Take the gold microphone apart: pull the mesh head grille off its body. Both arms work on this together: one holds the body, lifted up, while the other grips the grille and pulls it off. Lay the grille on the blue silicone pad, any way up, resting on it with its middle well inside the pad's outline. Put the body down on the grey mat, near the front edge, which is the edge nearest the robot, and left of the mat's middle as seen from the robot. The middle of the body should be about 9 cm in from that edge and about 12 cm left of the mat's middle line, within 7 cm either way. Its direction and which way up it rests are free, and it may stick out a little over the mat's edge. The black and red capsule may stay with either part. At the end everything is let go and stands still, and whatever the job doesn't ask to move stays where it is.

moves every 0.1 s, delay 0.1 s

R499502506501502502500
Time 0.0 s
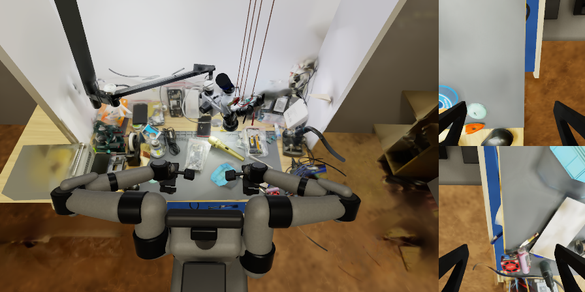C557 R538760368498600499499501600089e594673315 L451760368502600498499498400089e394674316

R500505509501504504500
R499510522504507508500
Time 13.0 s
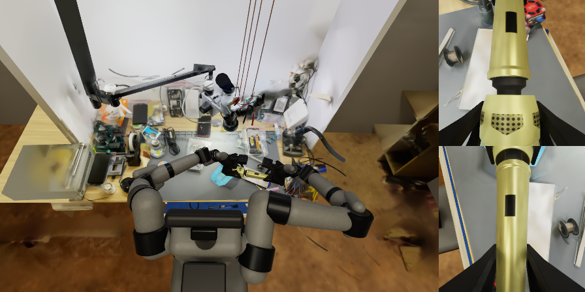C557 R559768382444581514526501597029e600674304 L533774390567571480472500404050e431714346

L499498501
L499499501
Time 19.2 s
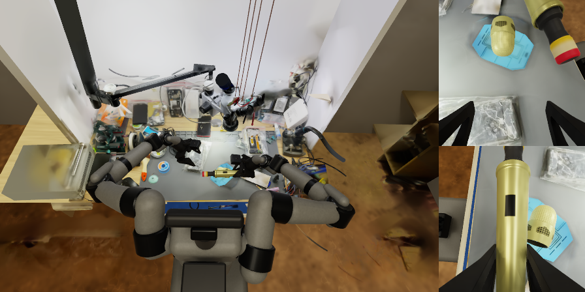C557 R515763383433574493491501600029e595693317 L472759403564574481471500404072e403694333

R432504495499491504490 L443478510
R433504497500491504490 L451480508
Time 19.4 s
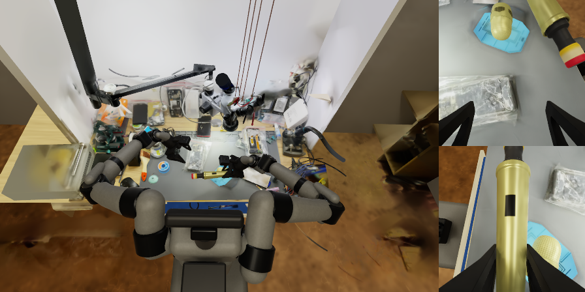C557 R502764383432573489484501599029e591700322 L461756405564575481471500404072e401692331

R434505498500491504490 L459482507
R436507496499492504490 L473487504
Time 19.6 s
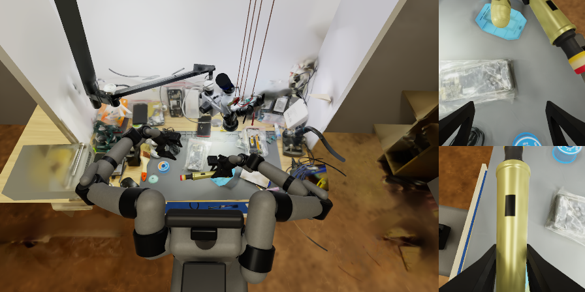C557 R489765383432571485479500598029e585707328 L452753406564575481471500404073e400690330

R437507496499492504490 L482490503
R448515495500493503490 L492494501
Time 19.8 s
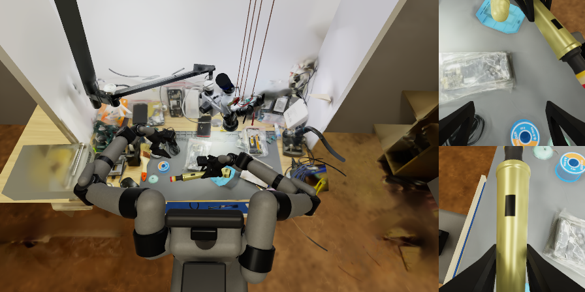C557 R477767383431570482474500597029e578712333 L449751406563575481471500404072e399690330

R459522495500495502490 L496495501
R475531494499497501490 L499496501
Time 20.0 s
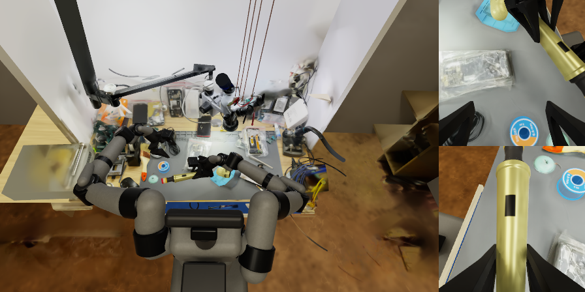C557 R470771384431570481472499596029e571716336 L448751407564575481472500404072e399689330

R483537493 L499496501
R488536491 L498496501
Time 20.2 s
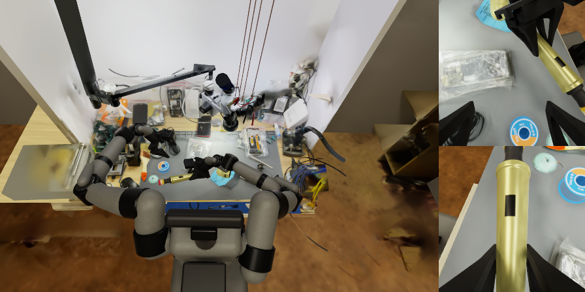C557 R467778384432570479470499596029e568720336 L448751407564575481472500404073e399689330

R490530493 L499496501e502493502
R492518494 L499497501e502492503
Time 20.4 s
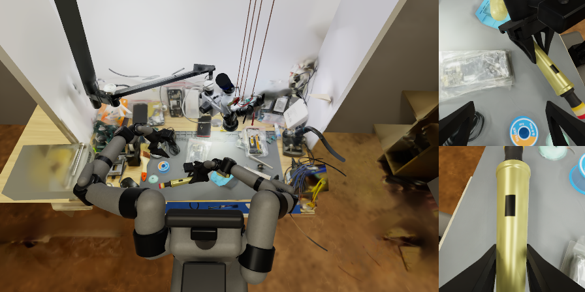C557 R467785383432570479471501596029e565723336 L447750407564575481472500404073e399688330

R493509494
R494506495
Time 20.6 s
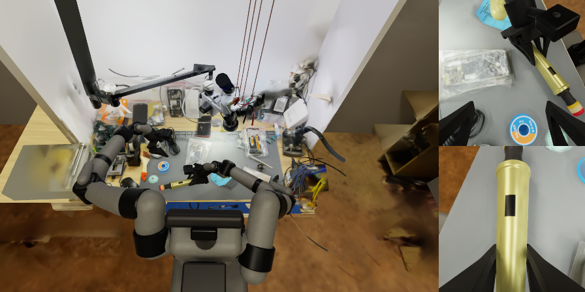C557 R466787382432570479471501596029e564724335 L447749407563575481471500404073e399687330

R495507496
R495503496
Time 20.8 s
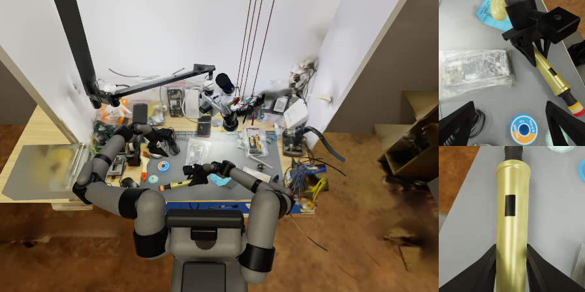C557 R466788383432570479470500596029e564724335 L447749407563575481471500404072e399687330

R496502496
R497501497
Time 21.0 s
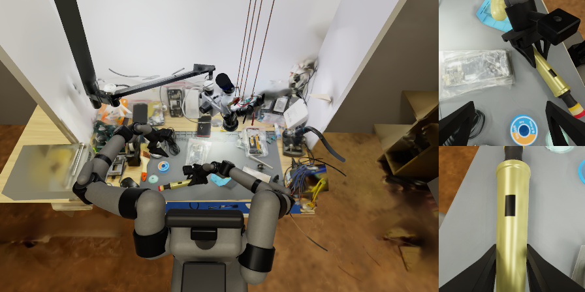C557 R466788383431570479470500596029e564724336 L447750407564575481471500404072e399687330

R497501497
R497502496
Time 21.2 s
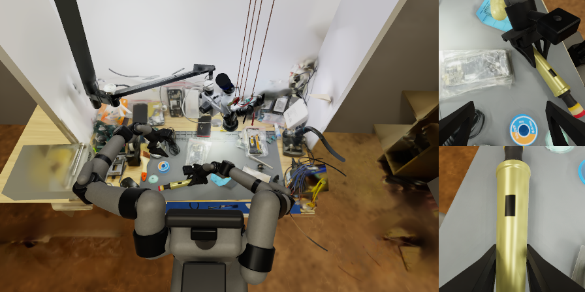C557 R466788383431570479470500596029e564724336 L447750407564575481471500404073e399687330

R497502496
R498501497
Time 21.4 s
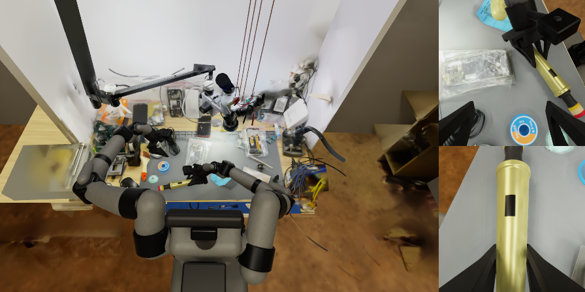C557 R465788383431569479470500595029e564725336 L447750407563575481471500404073e399687330

R498501497
R499501498
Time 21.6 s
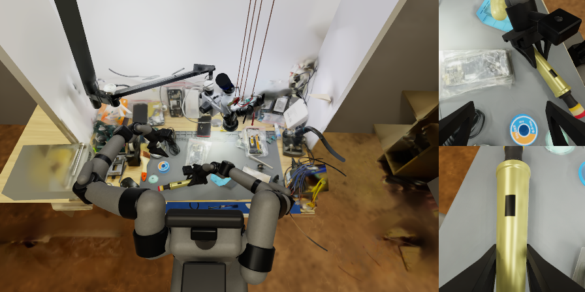C557 R465788382431569479470499595029e563725335 L447750407564575481471500404073e399687330

R499501498
hold
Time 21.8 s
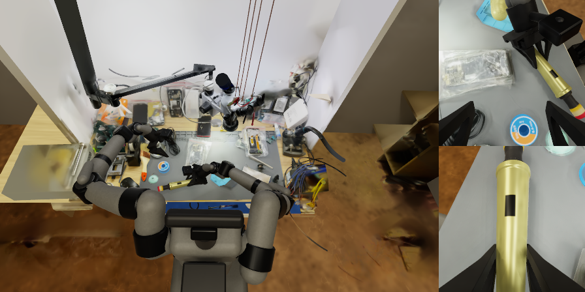C557 R465788382431569479470499595029e563725335 L447750407564575481471500404073e399687330

hold
R500501499500500500532
R501501499500500500532
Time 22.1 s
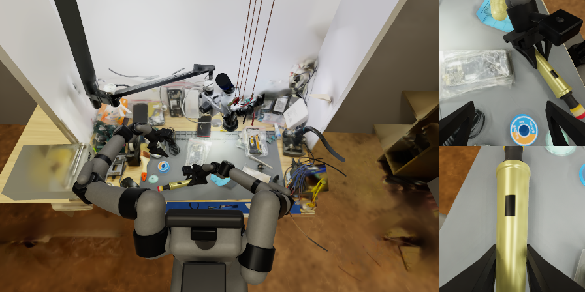C557 R465788382431569479470499595032e563725335 L447750407564575481471500404073e399687330

R501501499500500500527
R501500501500500500507
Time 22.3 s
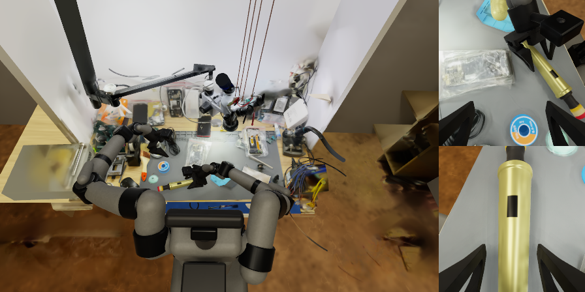C557 R464788381431569478470500595059e563725335 L447750407564575481471500404073e399687330

R501499502
R501499502
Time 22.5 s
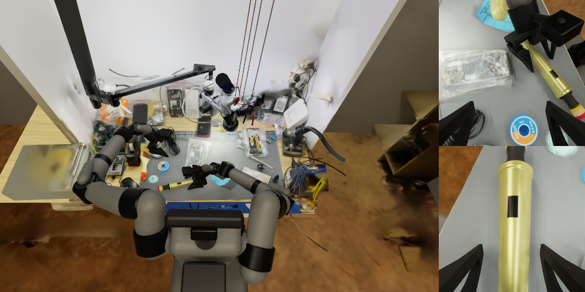C557 R465788381431569478470500595059e564725335 L447750407564575481471500404073e399687330

hold
R502494501
R504489501
R508476502
R511465504
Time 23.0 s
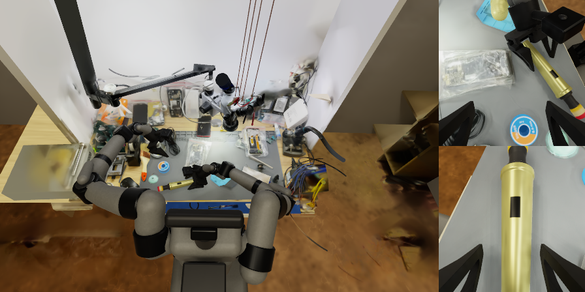C557 R466785381431568478470500595059e566723335 L447750407564575481471500404073e400687330

R512460506
R513461506
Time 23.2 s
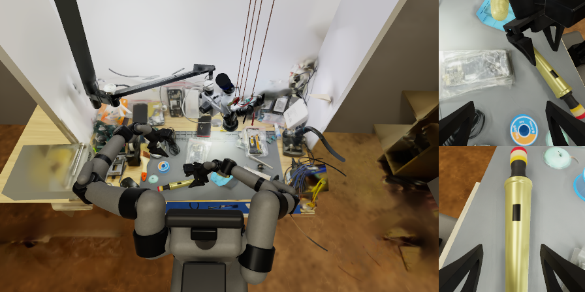C557 R467777382430568478469500595059e569720336 L447750407564575481471500404073e400687330

R510472504
R508481503
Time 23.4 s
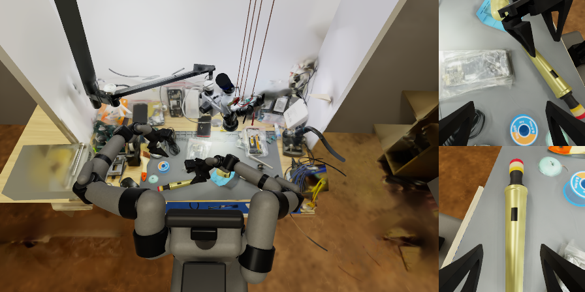C557 R469770383431569478469499595059e571717336 L447750407564575481471500404073e400687330

R505491501
R502496500
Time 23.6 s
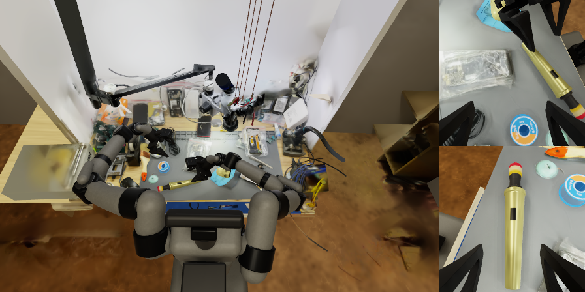C557 R470769383431569478469499595059e572715336 L447750407564575481471500404073e400687330

R500497500
R500498500
